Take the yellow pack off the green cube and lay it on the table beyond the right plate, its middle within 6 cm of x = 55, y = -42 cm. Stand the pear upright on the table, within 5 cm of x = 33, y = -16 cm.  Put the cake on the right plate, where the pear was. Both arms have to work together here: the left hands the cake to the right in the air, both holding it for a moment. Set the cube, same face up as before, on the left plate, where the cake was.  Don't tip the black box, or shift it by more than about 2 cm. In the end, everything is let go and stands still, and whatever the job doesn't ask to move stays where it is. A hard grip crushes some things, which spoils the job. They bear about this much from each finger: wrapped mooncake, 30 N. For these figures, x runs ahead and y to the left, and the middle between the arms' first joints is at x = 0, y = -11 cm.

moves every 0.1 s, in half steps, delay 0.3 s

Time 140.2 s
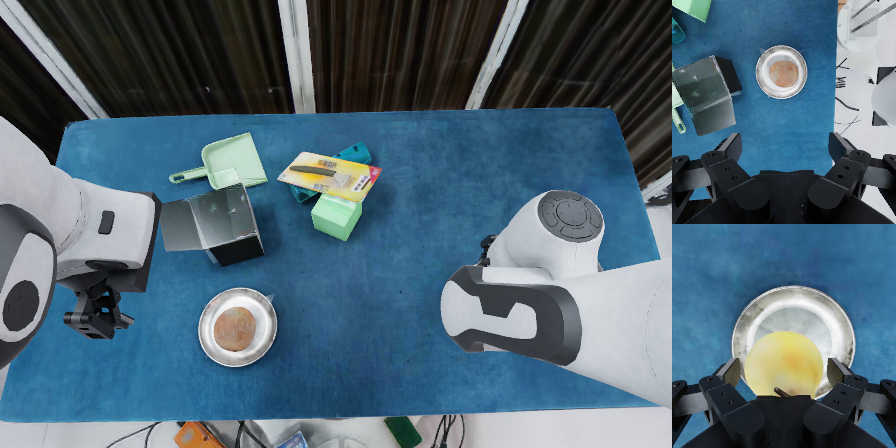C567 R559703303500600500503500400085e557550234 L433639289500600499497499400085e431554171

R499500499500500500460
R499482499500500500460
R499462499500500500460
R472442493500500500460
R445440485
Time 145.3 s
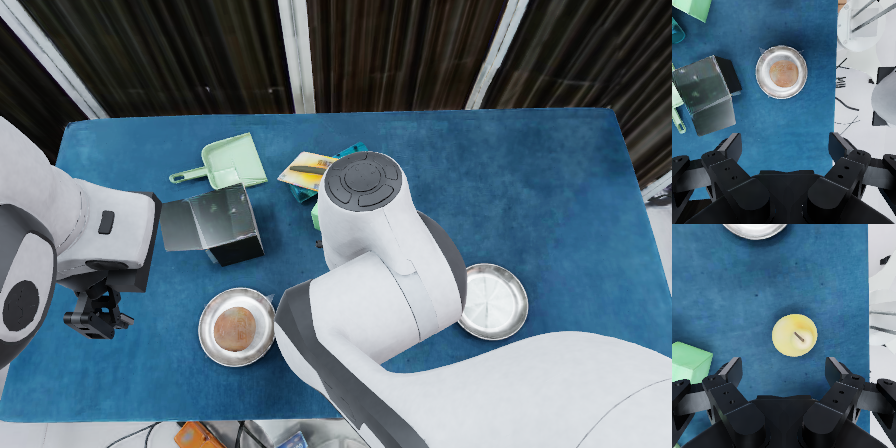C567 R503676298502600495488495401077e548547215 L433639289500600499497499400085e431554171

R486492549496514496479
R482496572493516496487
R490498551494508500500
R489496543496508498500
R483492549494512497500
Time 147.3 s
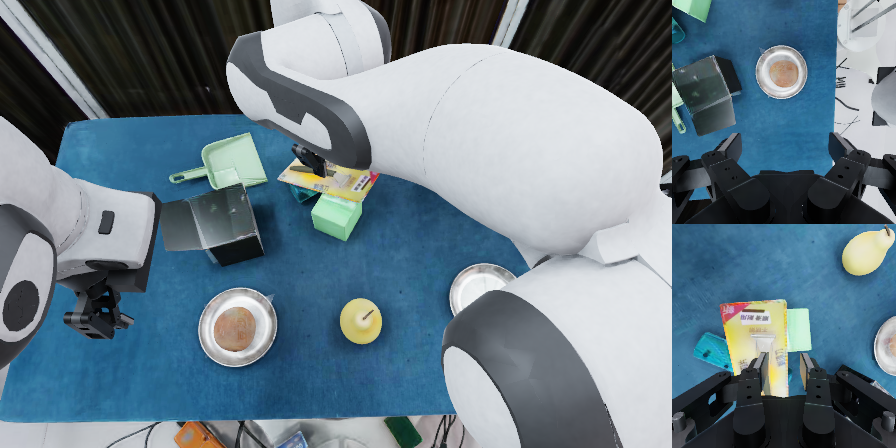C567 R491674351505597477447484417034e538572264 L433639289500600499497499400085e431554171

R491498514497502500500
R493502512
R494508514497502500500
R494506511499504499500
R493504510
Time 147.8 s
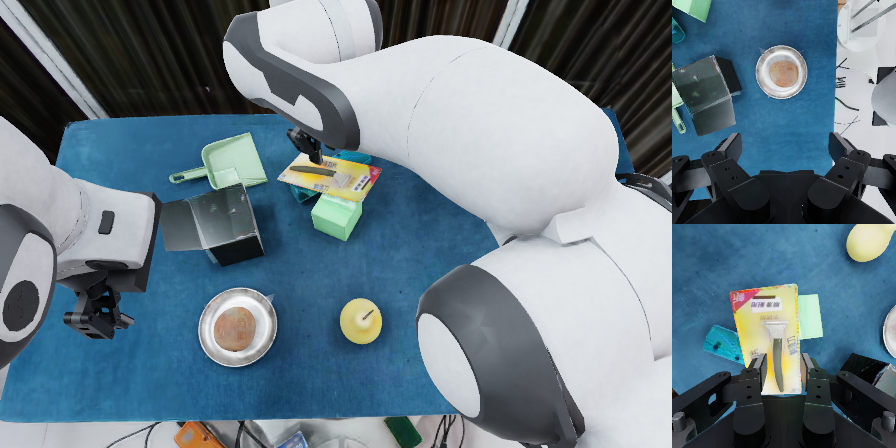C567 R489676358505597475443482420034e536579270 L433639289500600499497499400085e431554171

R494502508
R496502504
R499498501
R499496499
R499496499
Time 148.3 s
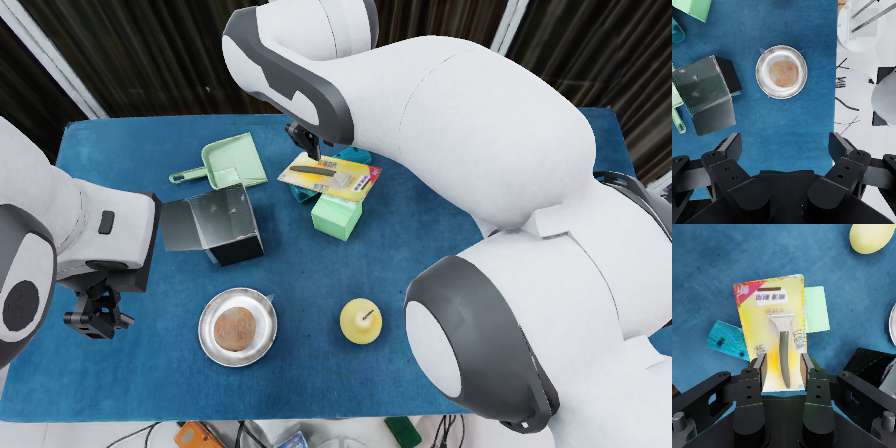C567 R488677361506596474441482421034e534583272 L433639289500600499497499400085e431554171

hold
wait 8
R500516494497500503500
R503532489496498504500
R505546487
R505540490499498501500
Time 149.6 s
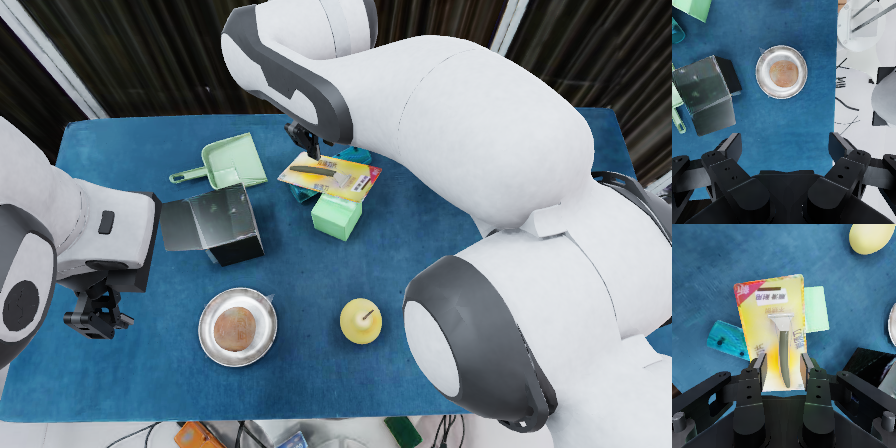C567 R488677360505596473442481421034e534583273 L433639289500600499497499400085e431554171

R499528490
R499522493499498501500
R499518496
R500516497
R500514497
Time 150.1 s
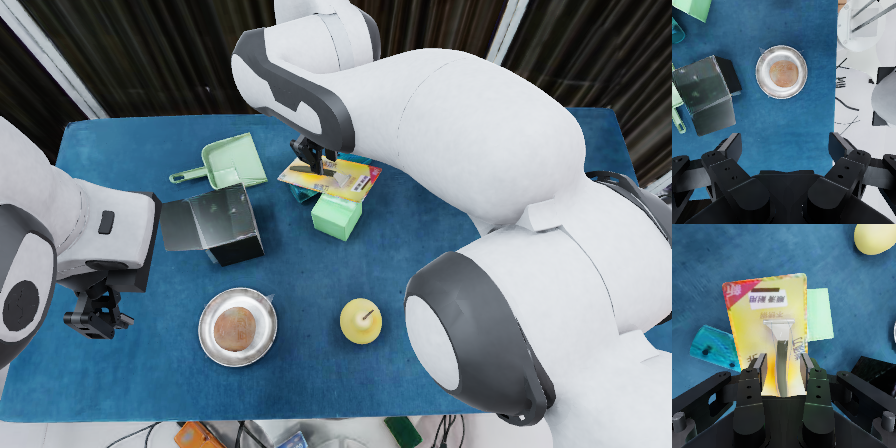C567 R489686357505596471443479420034e535584273 L433639289500600499497499400085e431554171

R500516497
R499518496
R500516497
R500510497
hold
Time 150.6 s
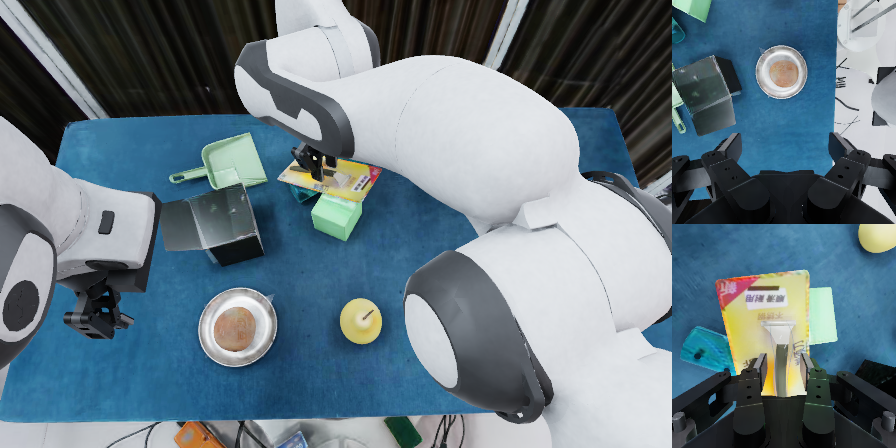C567 R489690356504596471444478420034e535585274 L433639289500600499497499400085e431554171

hold
hold
R501500501501500501466
R500500500501500501466
R500498500500500500470
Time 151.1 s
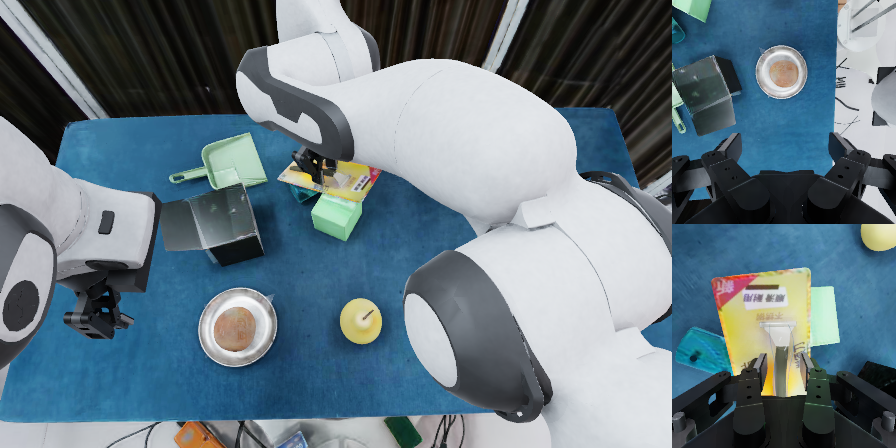C567 R489691356504596471444478420034e535585274 L433639289500600499497499400085e431554171

R499498499500500500478
R500498500500500500487
R500500500500500500493
R500480500500500500493
R500462500500500500493
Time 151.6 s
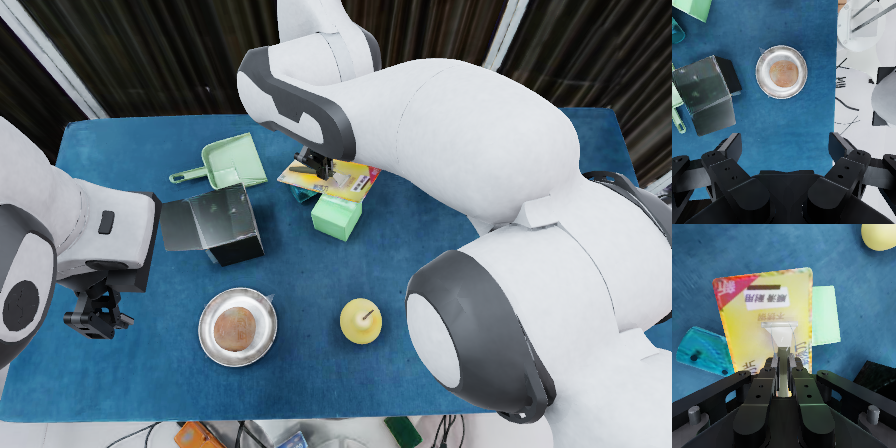C567 R489691356504596471444478420007e535584273 L433639289500600499497499400085e431554171

R521444496503494503493
R541446494503490506493
R543466493503492506493
R547488492504490507493 L501512499
R554502488507486507493 L501526499500500497500
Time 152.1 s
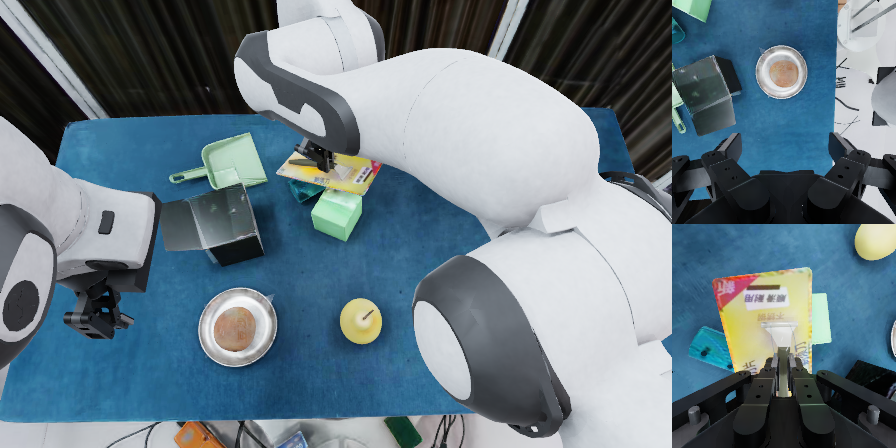C567 R491683356504596472447479418007e537580271 L433639289500600499497499400085e431554171

R573502484507486507493 L503536500
R547496492504494504493 L503522503
R537504493504492504493 L504530502500498494500
R544512492505488506493 L507546499502496490500
R575512487507486507493 L507568499500496489500
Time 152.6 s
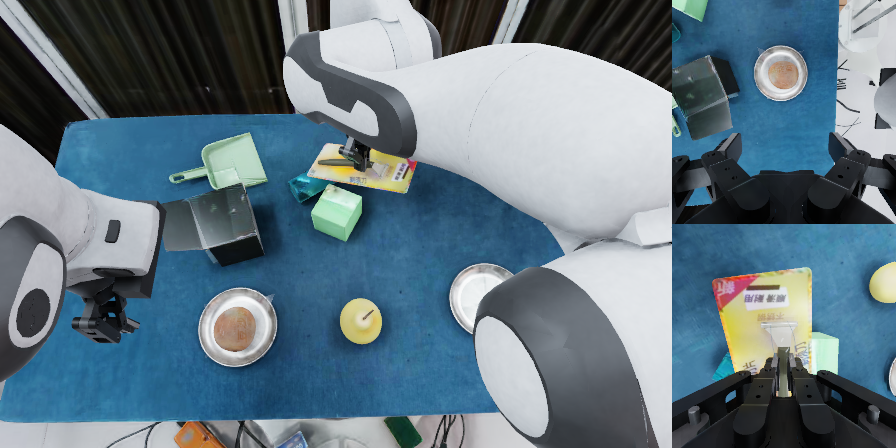C567 R507679354501597477456479413007e544570264 L433644289502600499497499400085e431554172

R553502492505492506493 L506542500502498493500
R537504493505492506493 L507538502500498492500
R543508490505488506493 L506552500500496489500
R574512488505486509493 L507580496500496486500
R551504493503492506493 L504552502503498492500
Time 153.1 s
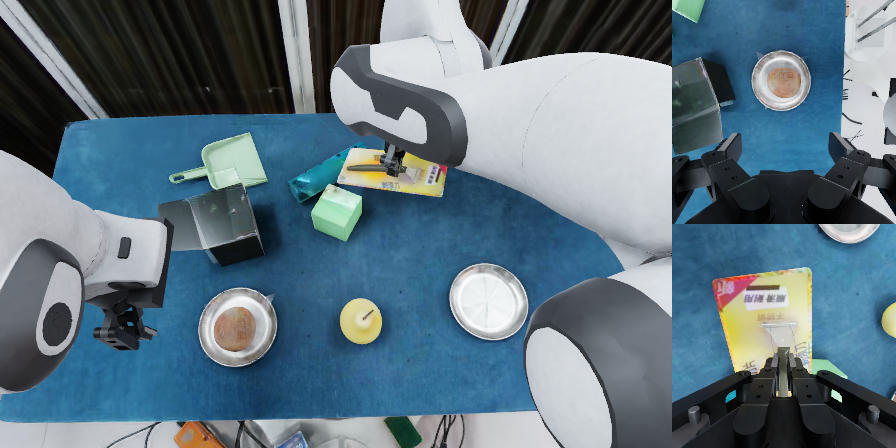C567 R519681352498598481465481408007e550565260 L435654288508600499500499400085e430552176

R537504493504492504493 L510540502503498492500
R541508491505488506493 L513550502502496490500
R574510488508486509493 L514578498500496486500
R554506493505492506493 L507552502500498492500
R537504493504492504493 L513540505500498492500
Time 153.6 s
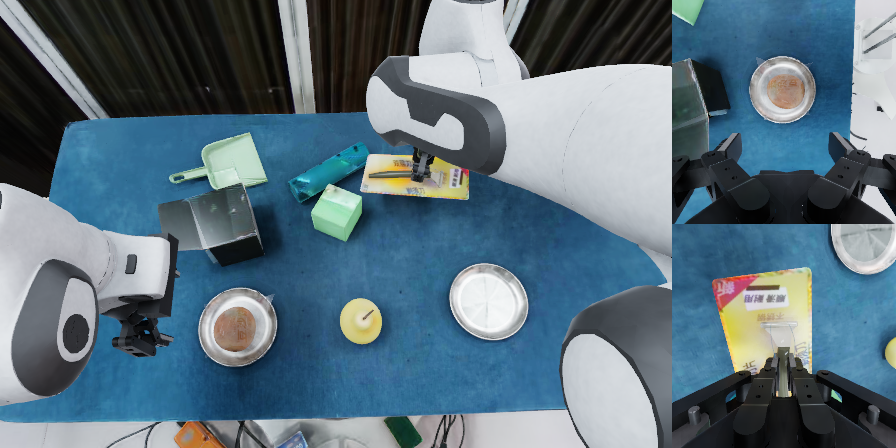C567 R531683350495599484475483405007e554563257 L436668288517599501503500400085e428550182

R541506491505486506493 L520546503502496490500
R574510488507486507493 L523576498502496487500
R554506490505492506493 L511550500502498493500
R536508494504492504493 L515530505502498493500
R540510493505488506493 L520528506502496490500
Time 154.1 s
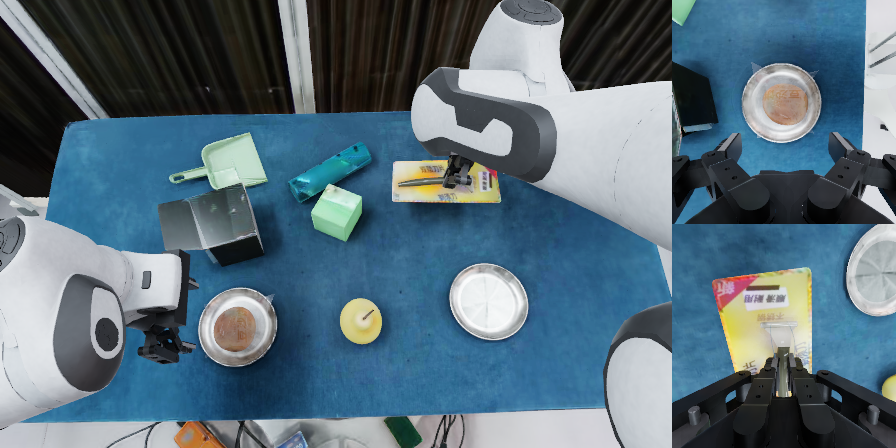C567 R547685347491599488487487402007e559560254 L440683287526597501506500400085e426547196

R574516488505486509493 L524550499500496489500
R551510493504492507493 L511536500
R528522498505492506493 L511518506
R523538498505488506493 L510512505
R546550493507488507493 L513524499
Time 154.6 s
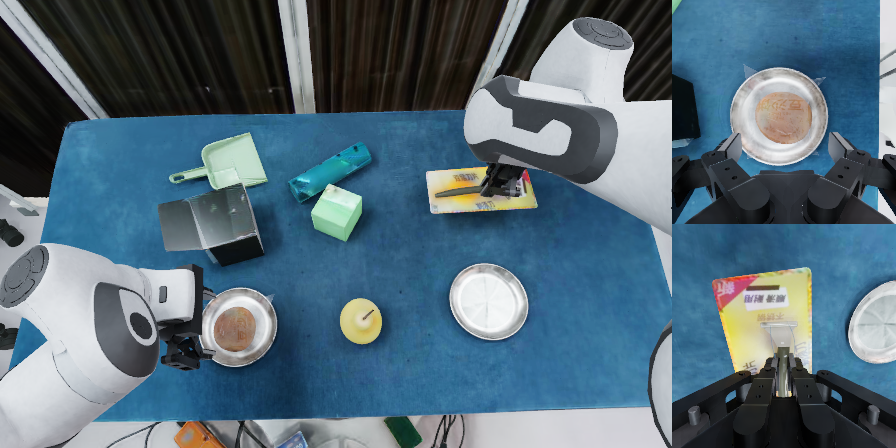C567 R562688345487599491496490401007e564560252 L444694287533595502509499400085e426546212

R535530497504492504493 L508518503
R507522502 L503504506
R493524501501498501493
R504534502
R510530502501498501493
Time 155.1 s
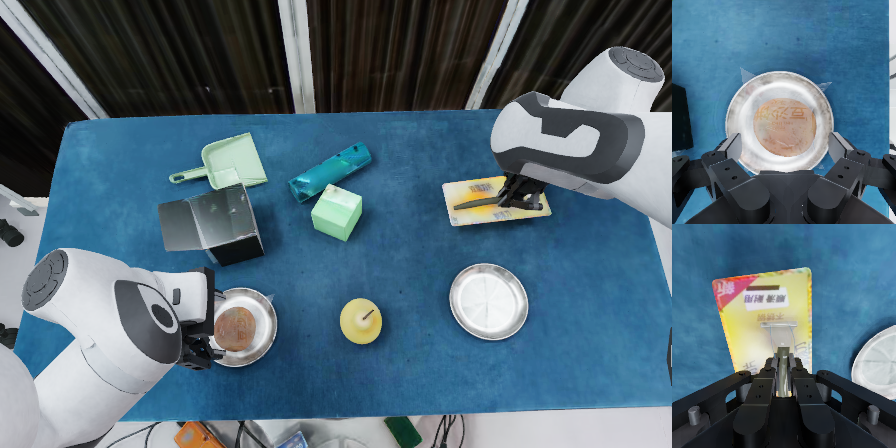C567 R569696344483598494505494400007e569562255 L446698288533594503509500400085e429547219

R503518503
R500514503
R500516503
R500516503
R501514504
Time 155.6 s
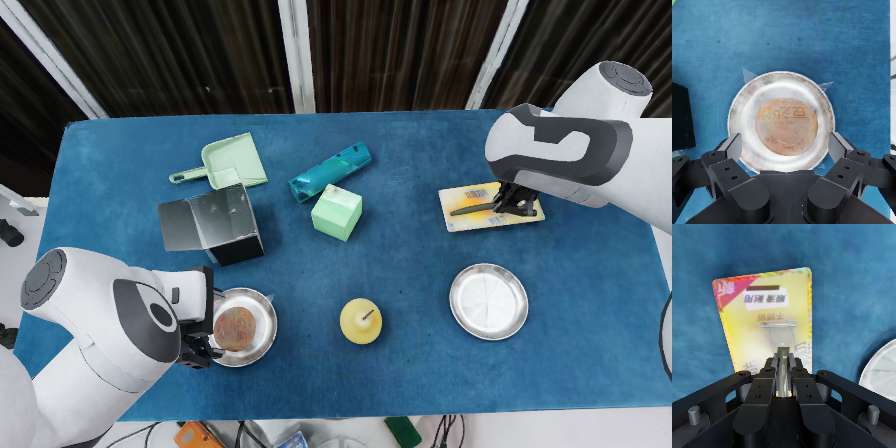C567 R570702343483598494506495400007e569565258 L446698288533594503509500400085e429547219

R501510504
R501506501
hold
R501502501501498501538
R501502501501498501538
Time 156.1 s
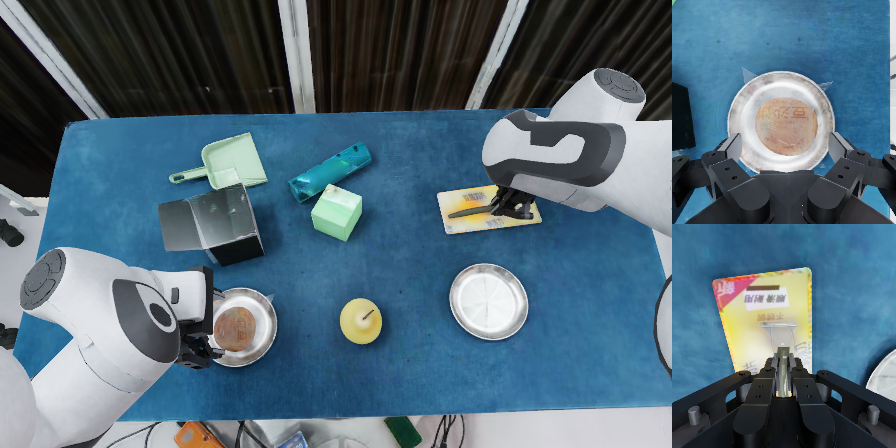C567 R570705344482598494506495400007e570566259 L446698288533594503509500400085e429547219

R501502501500500500535
R500502500500500500527
R499500501500500500519
R501500501500500500511
hold
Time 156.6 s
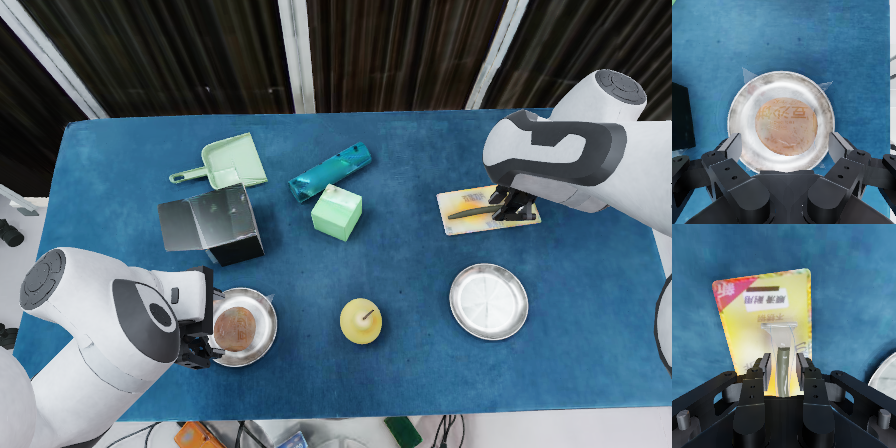C567 R570706344482598494507495400030e570566259 L446698288533594503509500400085e429547219

hold
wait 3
R500482500 L504512499
R500464500 L509524497
R493438496501500504540 L508536500
R485428490501502510540 L504540504
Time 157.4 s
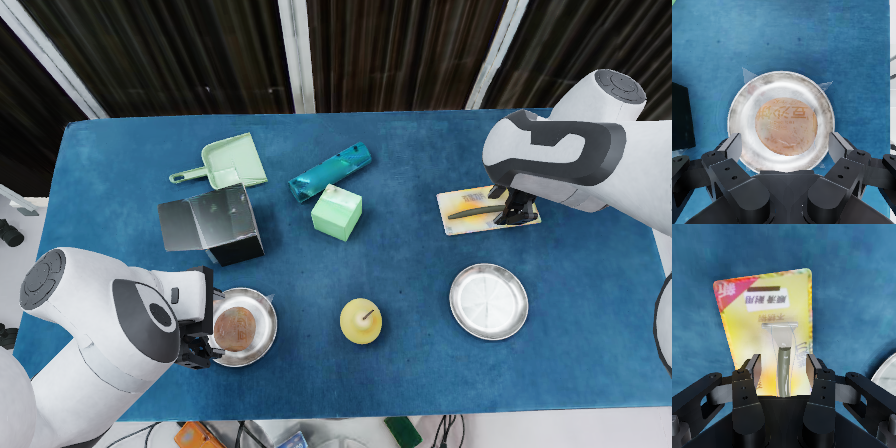C567 R570705344482598494507495400045e570566259 L446698288533594503509500400085e430547220

R485446487500500511537 L503530506
R471462481500500511528 L500522503
R451470474501502516520 L501516504
R442462470502502517512 L500518503
R443464466502502514500 L501514501
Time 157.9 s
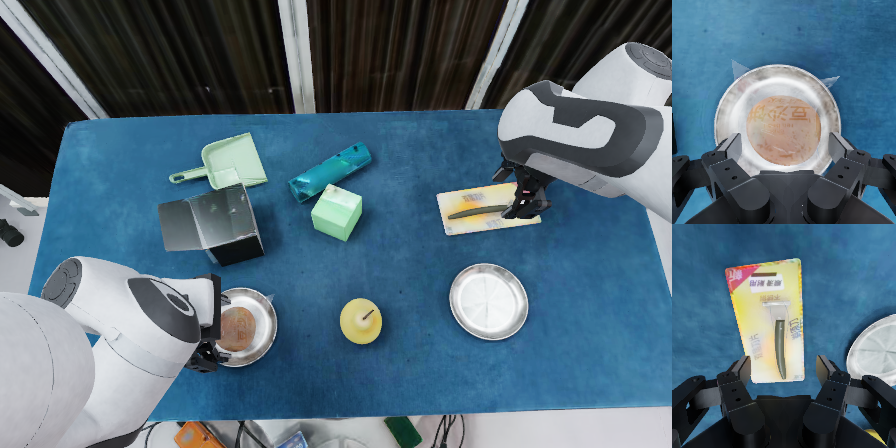C567 R567692343477597494507496400069e568560251 L447705287534594502509499400085e435549229

R443478466501502516500 L503504503
R436488464501502516500
R437486465501502516500
R437480465502502514500
R436482464502502514500
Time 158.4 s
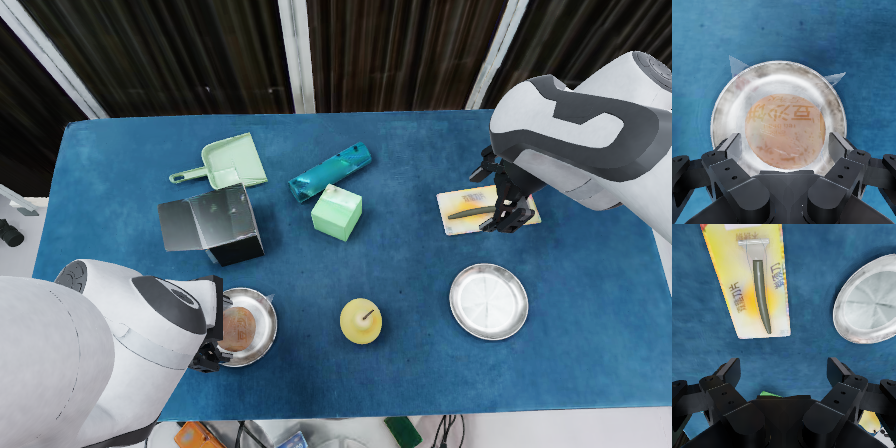C567 R552685335463593495505497400085e565555243 L447708288534594503509500400085e437550232

R439484464502502514500
R440484466501502516500
R443484468501502516500
R467490482503502509500
R474492484503502506500
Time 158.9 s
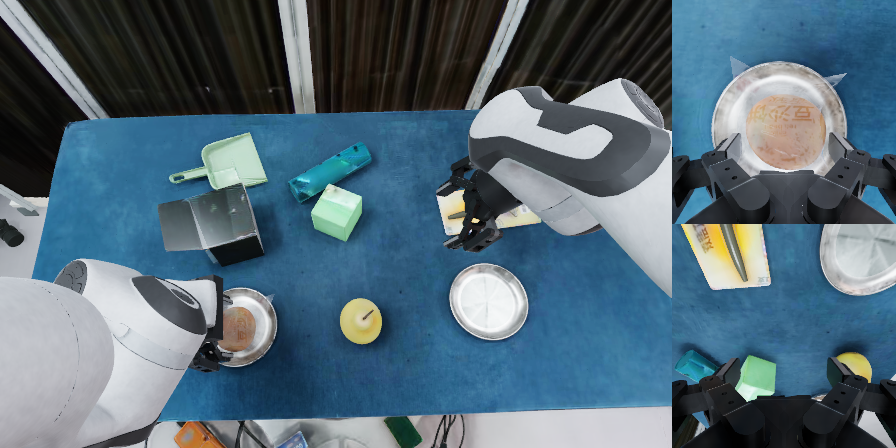C567 R536680327451587497504499400085e560551237 L447707288533594503509500400085e437550232

R474494484501500507500
R468492481501500507500
R475492485500502506500
R482494490
R486498491
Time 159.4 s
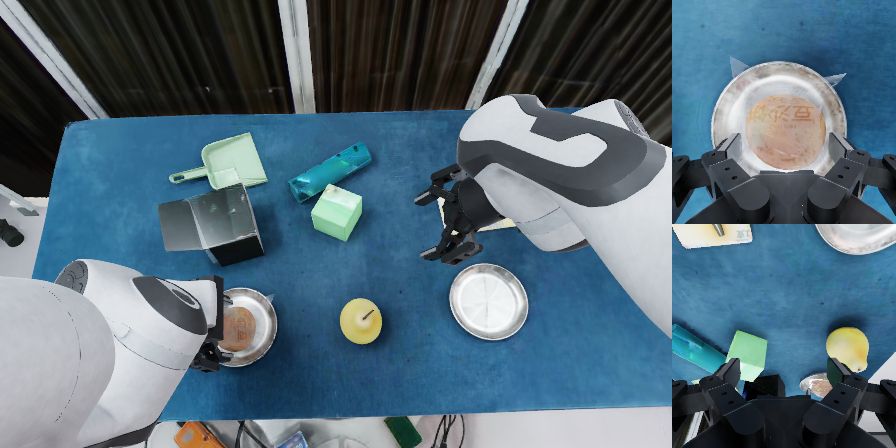C567 R527678322444583498504500400085e557550232 L447708288533594503509500400085e437550232

R488498493
R486496491501500501500
R486496491
R488496490
R493498493
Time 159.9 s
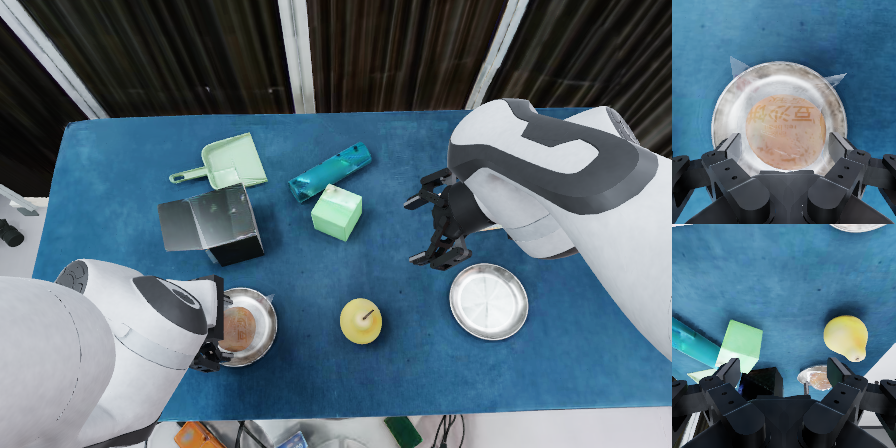C567 R522676320442581498503500400085e556549230 L447708288533594503509500400085e437550232

R496498496
hold
hold
hold
L500502500500500497485
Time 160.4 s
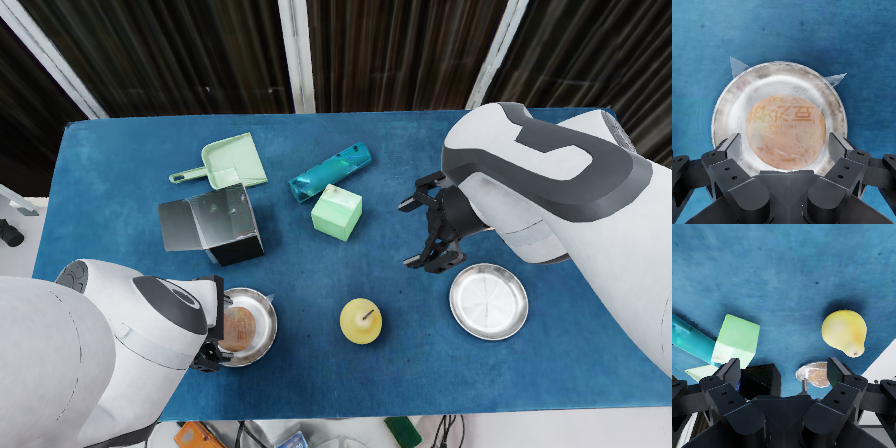C567 R521676318442581498503500400085e555549229 L447708288533594503509500400085e437550232

L500502500500500497485
L500502500500500500488
hold
L499482499
L500462497
L513432505
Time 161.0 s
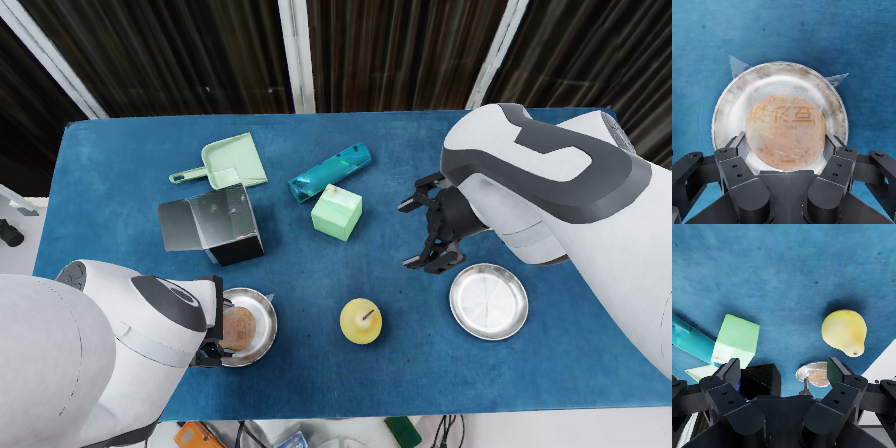C567 R520676318442581498503500400085e555549229 L447708288534594503509500400070e437550231

L522420509500502497500
L542436518
L552458523
L560474526
L563478529499502501500
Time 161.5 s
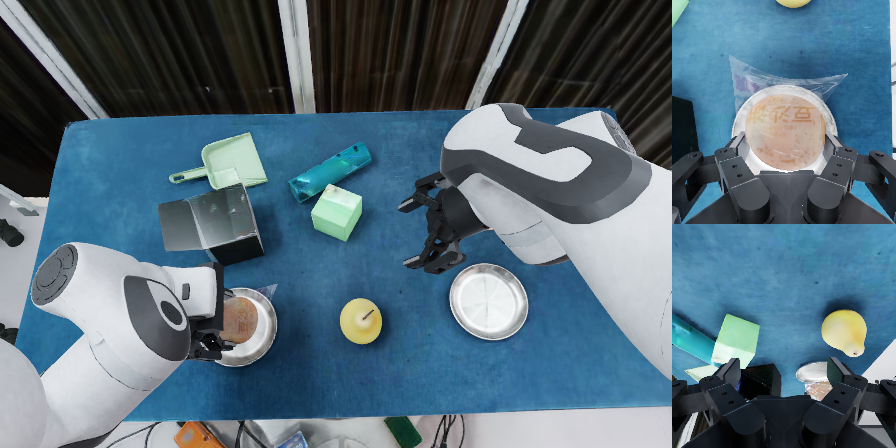C567 R520676318442581498503500400085e555549229 L452693290535594503508500400070e430547218

L560482532
L563490532
L540494520
L539492521501502499500
L545490524
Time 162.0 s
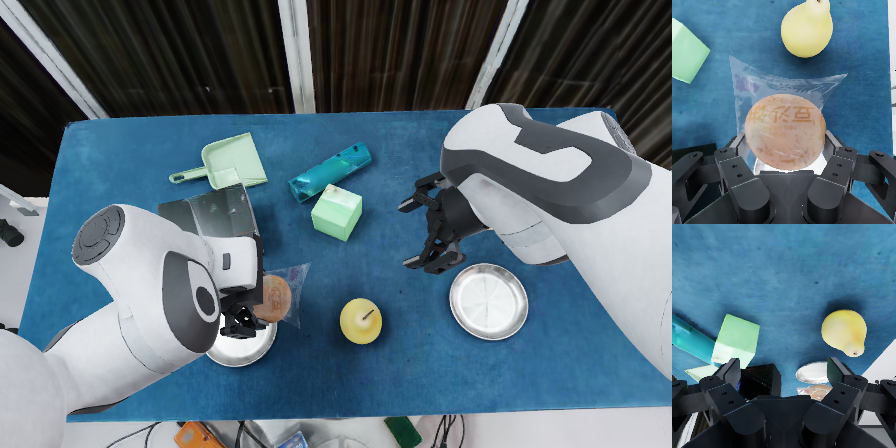C567 R520676318442581498503500400085e555549229 L466688297534594502507500400070e431547217

L570486533
L546494520
L538494520500502500500
L542490524
L568486535
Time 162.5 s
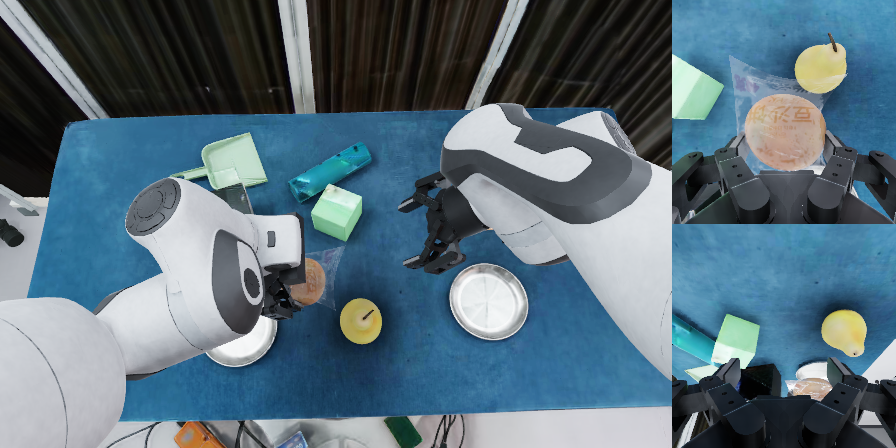C567 R520676318442581498503500400085e555549229 L480686303534594502506500400070e436547222

L545494521
L536496518
L543490523500502500500
L565486532
L542494521
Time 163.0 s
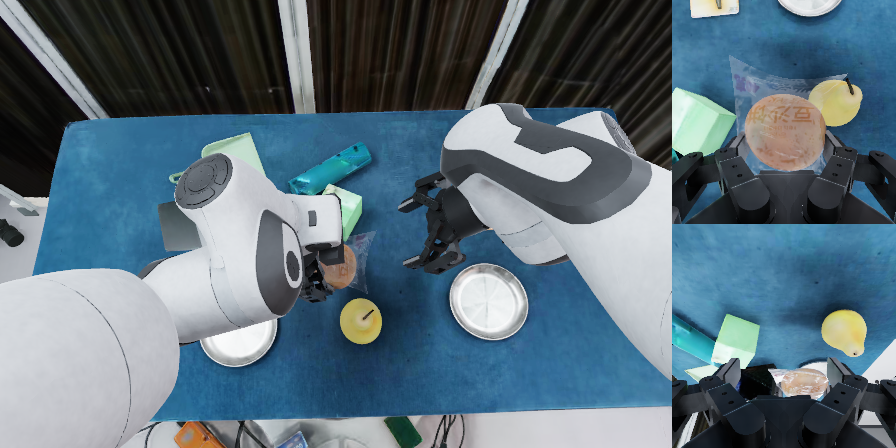C567 R520676318442581498503500400085e555549229 L491684309534594502505500400070e441549226

L525496515
L524494513499502501500
L535492517
L529496514
L515496510
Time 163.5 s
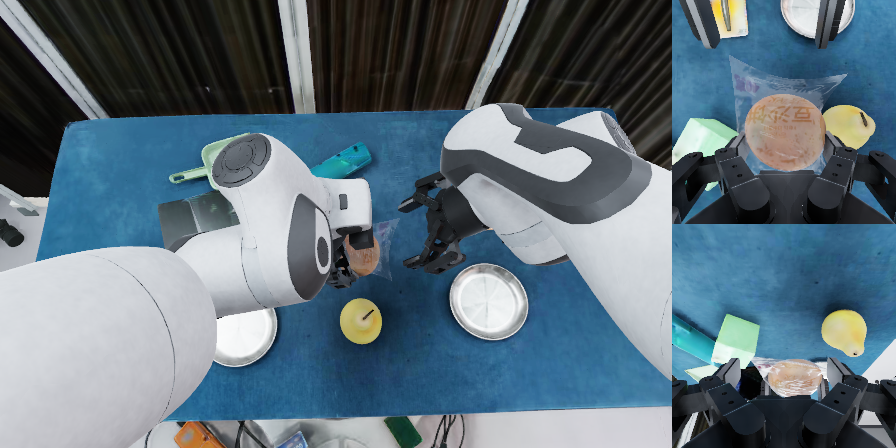C567 R520676318442581498503500400085e555549229 L502681314534594502503500400070e445551230

L512494507
L515496508
L515498508
L514498506
L512496507
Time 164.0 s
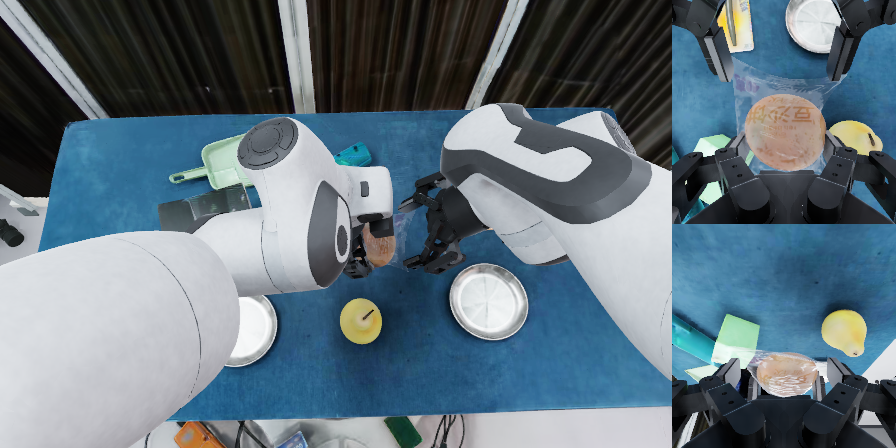C567 R520676318442581498503500400085e555549229 L507681317534594501503500400070e447552232

L510498505
L506498503
hold
hold
hold
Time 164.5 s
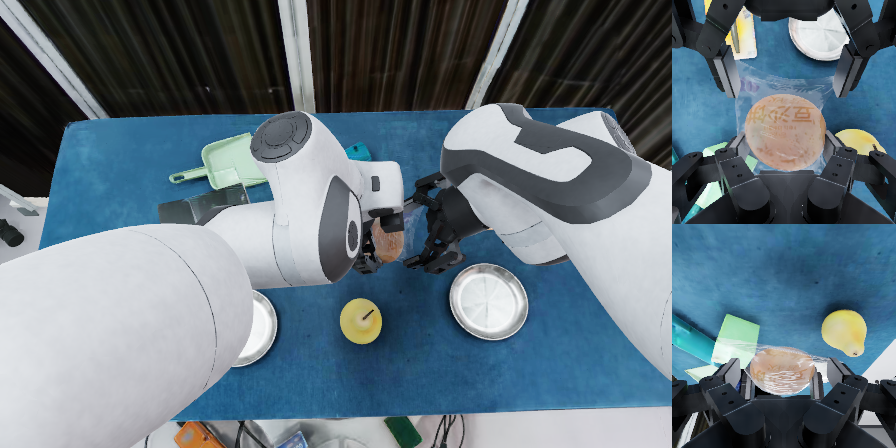C567 R520676318442581498503500400085e555549229 L510680318534594501503500400070e448552233

R492510500
R484516501
R482520501
R491512503
R494508503
R491508503
R489512502
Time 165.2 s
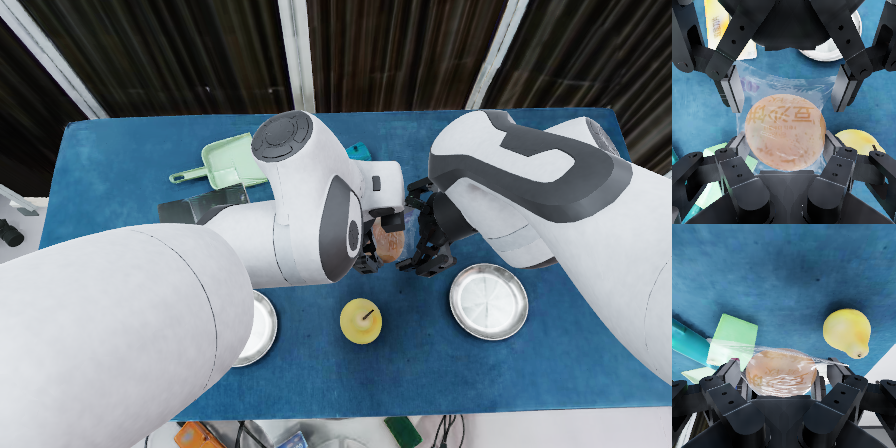C567 R518679318442581498503500400085e555549231 L510680318534594501503500400070e449552233

R489512502
R491510503
R494506503
R498504504
R500500503501500501485
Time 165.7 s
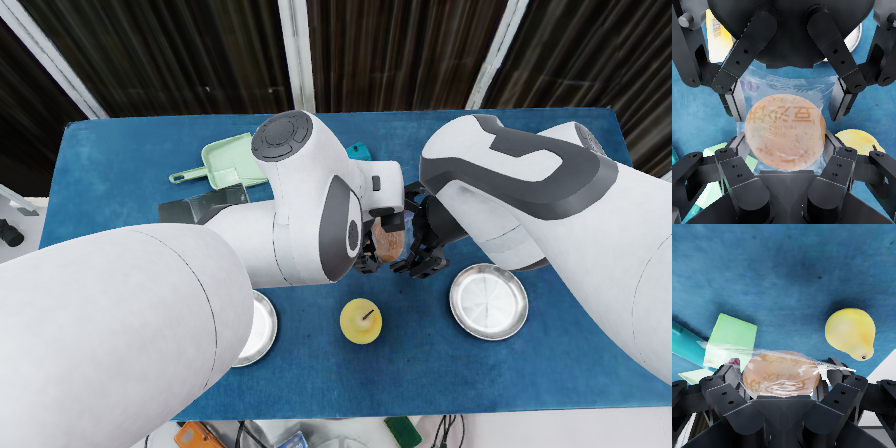C567 R515681318442581498503500400085e555550232 L510680318534594501503500400070e448552233

R500500503500500503485
R501502501500500503488
hold
R500502500
R500500500
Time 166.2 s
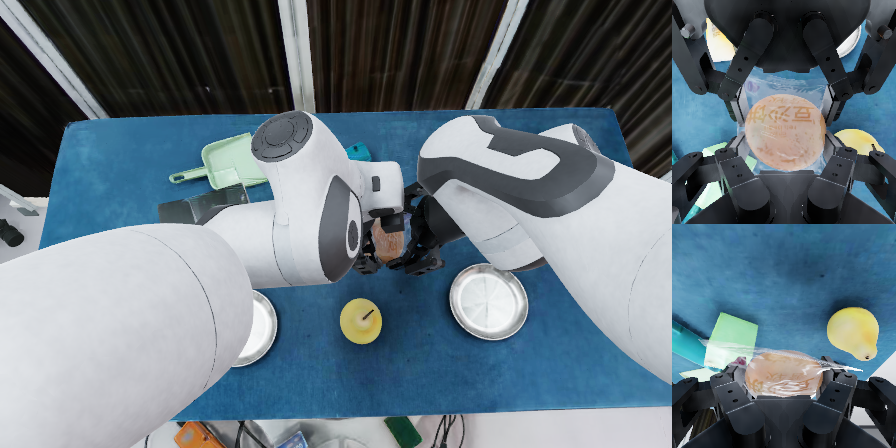C567 R515681318441581499502500400071e555550233 L510680318534594501503500400070e448552233

hold
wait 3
L500500500500500500515
L500500500500500500515
L500500500499500499512
hold
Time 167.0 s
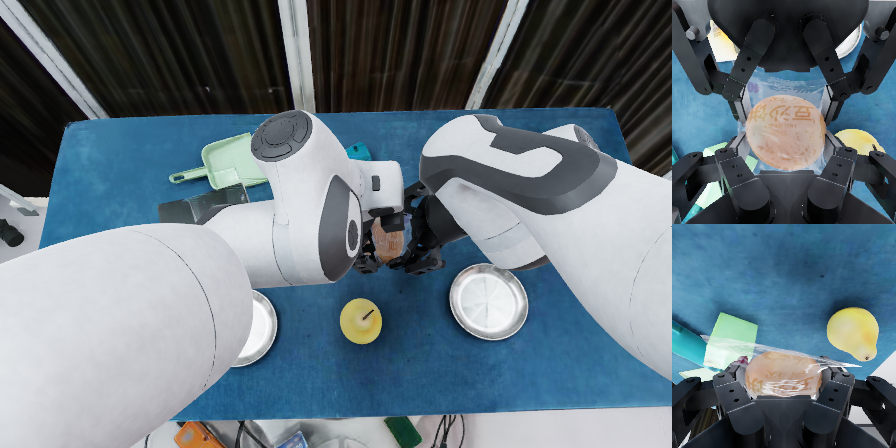C567 R515681318441581498503500400070e555550233 L510680318534594501503500400071e448552233

L493484498
L484466501
L470456520501508504500
L456464538502514511500
R519504494 L457492557502520520500
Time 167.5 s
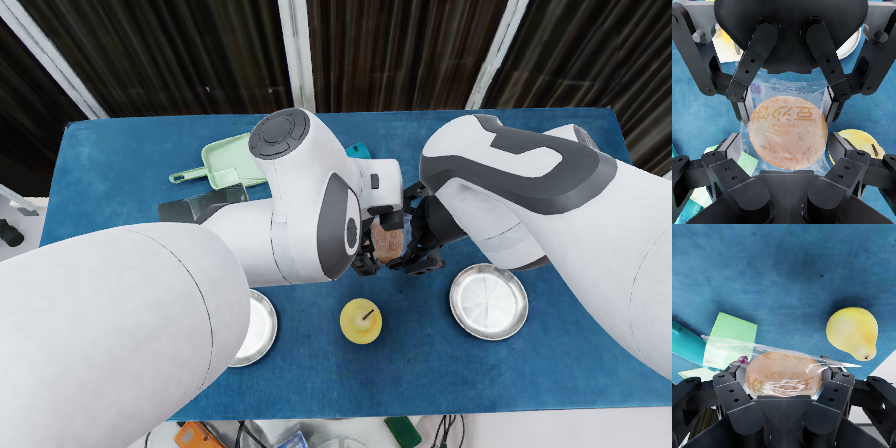C567 R515681318441580498503500400070e555550233 L510678318535594501503500400085e448552233

R537510487 L465510563502524526500
R532508487 L485514539501516516500
R539508483500500497500 L488514531500512511500
R549510479 L481514529501516513500
R565516472 L476520542502518517500
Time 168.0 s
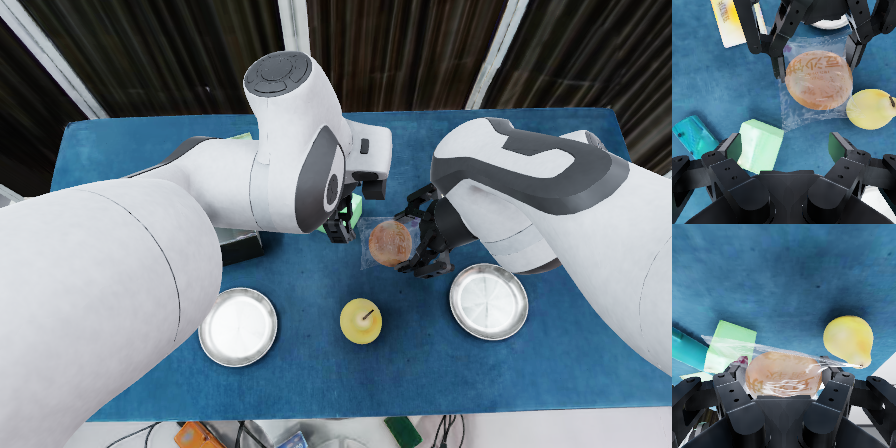C567 R520683317441580499502500400070e556550233 L501674330522598499487502401085e447553236

R566518474 L483526538502516517500
R560516476499498499500 L486530526502516514500
R563518474 L487532524502516514500
R545512480499498499500 L491524520501512510500
R544512483500500497500 L495520510501508507500
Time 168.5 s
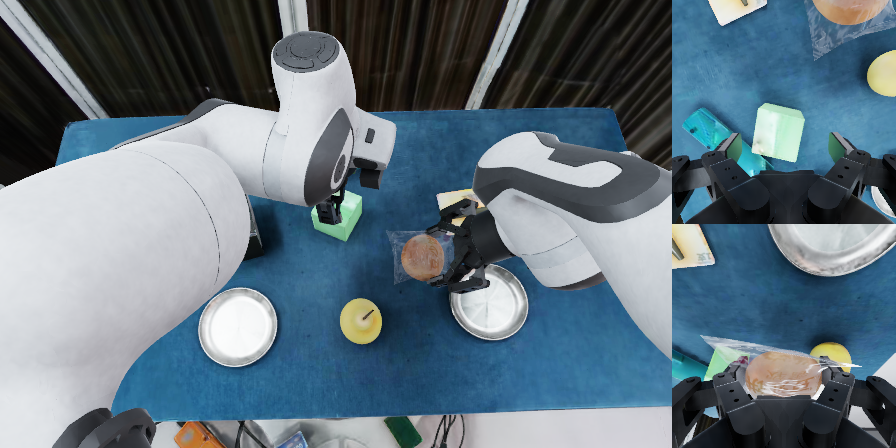C567 R533686312442581499502501400070e558550232 L497679338509600499473501404085e451557243

R550516480 L499518501500506506500
R567520472 L496524501501506507500
R552514479 L498520504501504504500
R542520483499498499500 L500508503
R544528483
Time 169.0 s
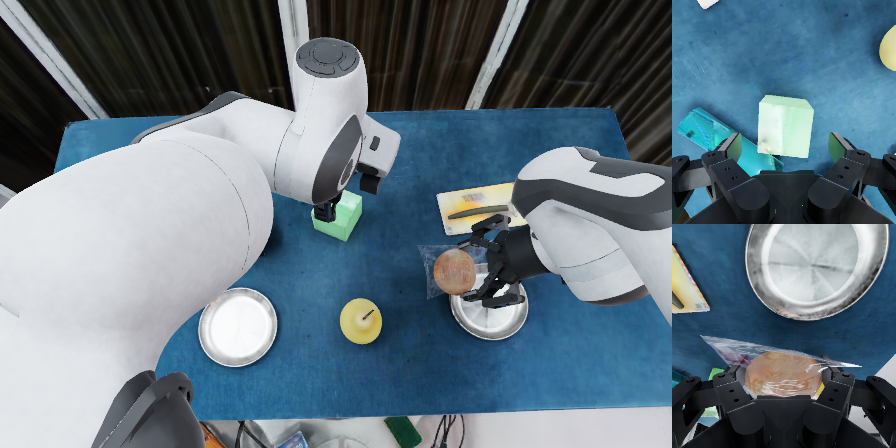C567 R547690306444583499502501400070e561550232 L495685340502600499464500407085e454560247

R557538479
R543526484
R520526495500500497500
R509528497
R510536493
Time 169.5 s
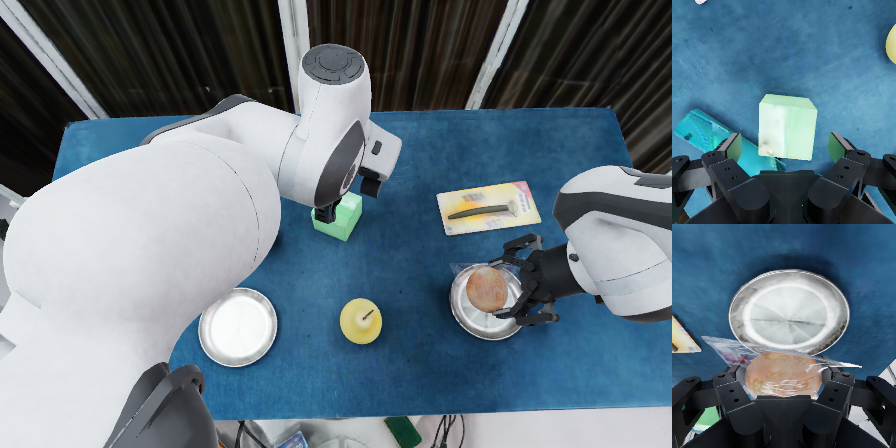C567 R561697301444583499502500400070e567552235 L495686341501600500463500407085e455561248

R511530495
R510520502
R503514503
R500516500
R500516500
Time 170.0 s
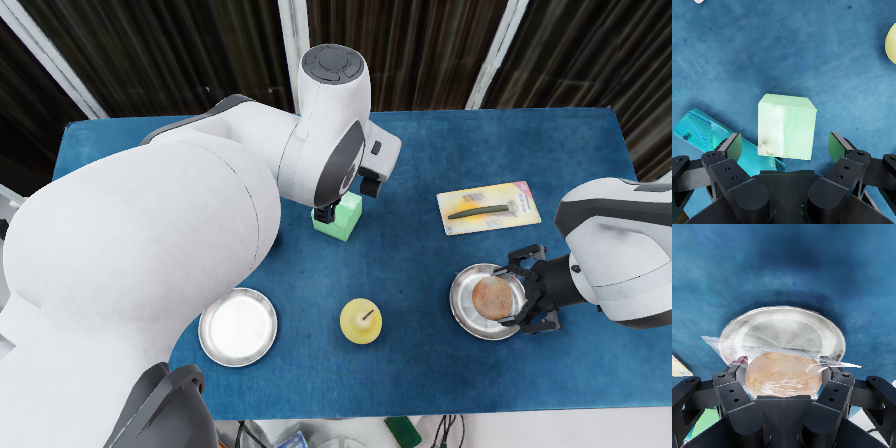C567 R564704300445584499502500400070e571554240 L495686341500600500463500407085e455561248

R500516503
R500514503
R499508501
R499504501
R499502501499500499515
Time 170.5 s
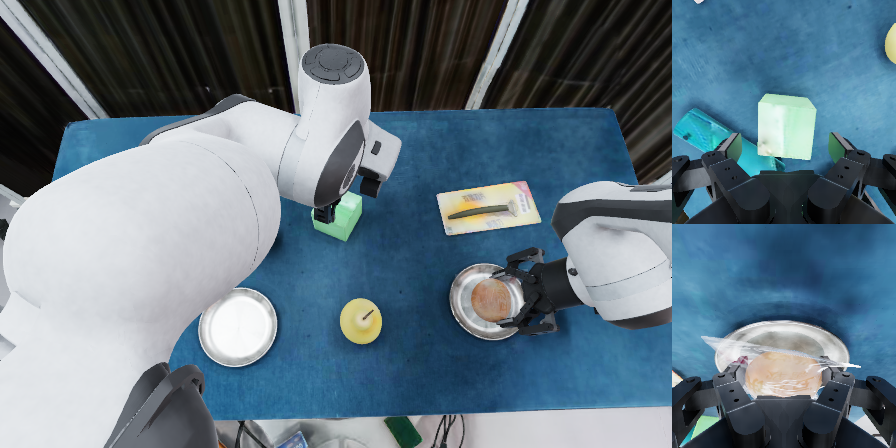C567 R564708300445584499502500400070e572556243 L495686341500600500463500407085e455561248

R499502501499500499515
R499502501499498499512
hold
hold
hold
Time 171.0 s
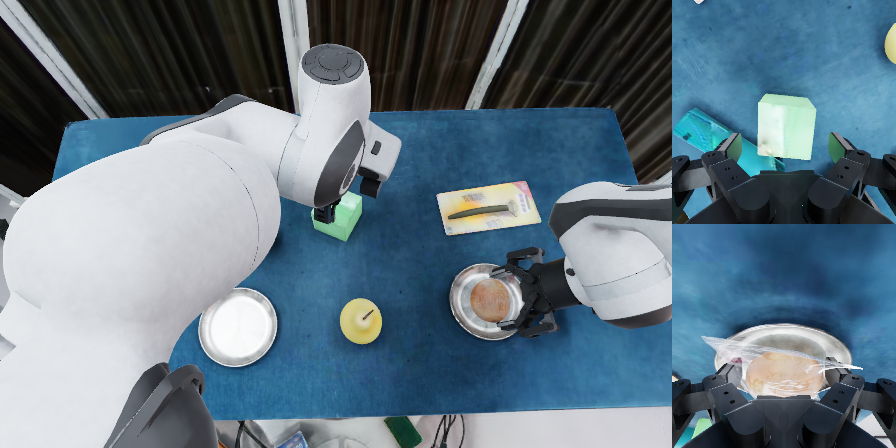C567 R564709300445584499502500400083e573556244 L495686341501600500463500407085e455561248

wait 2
R506484500 L497518500500504500500
R510470499 L494534503501508501500
R521446499 L496558504501510501500
R527434497 L498568504500510500500
R519458496 L500542503
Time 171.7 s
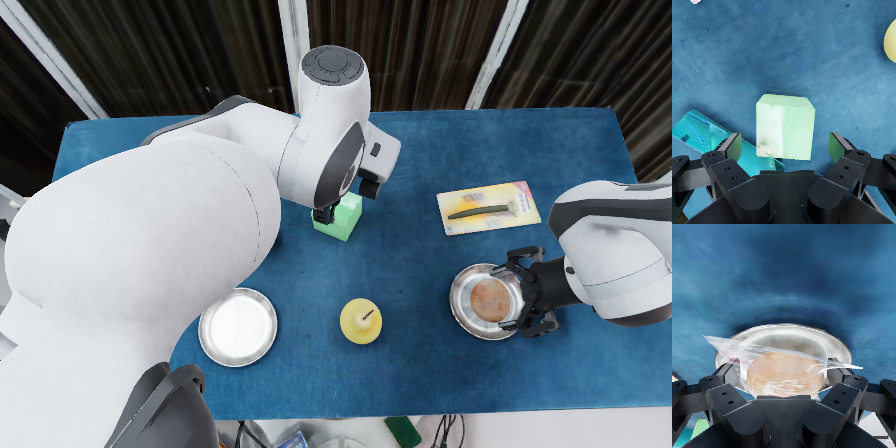C567 R565707300446584498503500400085e572556243 L495688341500600500461500408085e455562249

R521460496 L501524504
R524462497 L501512504
R533448500 L503522500
R526454498 L503518503
R519474496 L501506504
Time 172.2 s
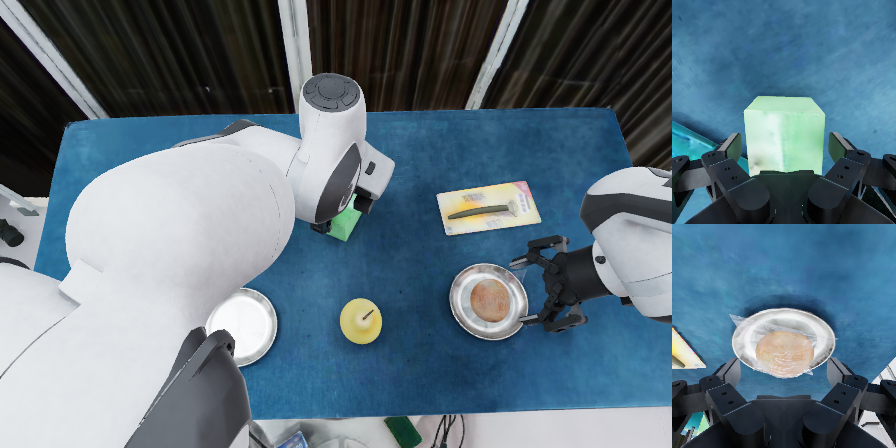C567 R570696301446584498503500400085e569552234 L494699341500600500456500410085e458566254

R514480498 L501498504
R514478498
R509482497
R509486497
R510488499
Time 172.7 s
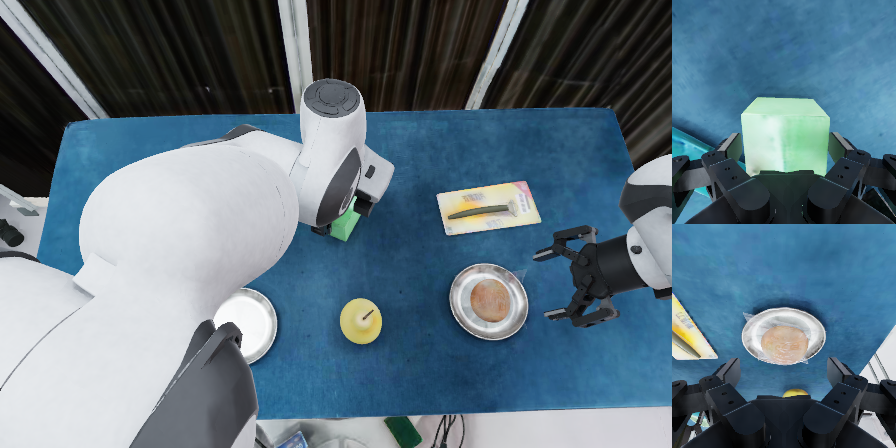C567 R576687301446584498503500400085e567550229 L494701341500600500456500410085e458567255

R510486499
R509486497
R506488497
R503494497
hold
